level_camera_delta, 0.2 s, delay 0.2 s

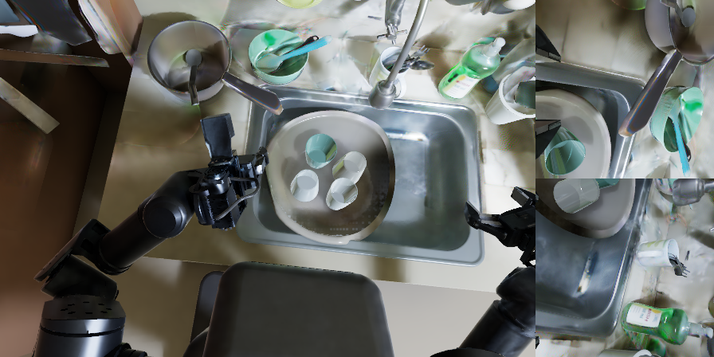R 487 734 170, -23 57 79, 96 0 28, 107. L -31 727 255, 18 75 63, 97 -26 3, 56. Camera 985, 2 96 27, 100 -2 0

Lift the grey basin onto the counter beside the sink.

L537517469500498500500
